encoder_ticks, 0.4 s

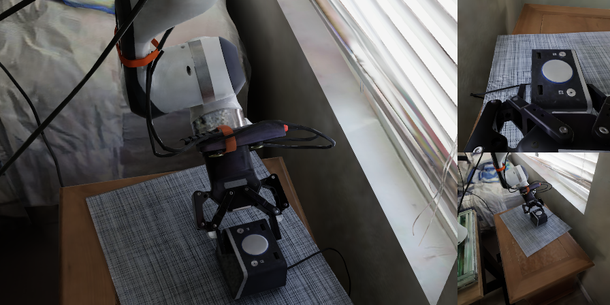R joints 7 56 20 -109 -74 103 -12, 473 42 44, 4 -83 -56, -100 -6 2, 87. Camera 299 -505 788, 18 71 -69, 97 -25 0
2123,2690,2275,808,1211,3218,1913,87

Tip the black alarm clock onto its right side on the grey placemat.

2115,2683,2278,793,1203,3231,1929,87
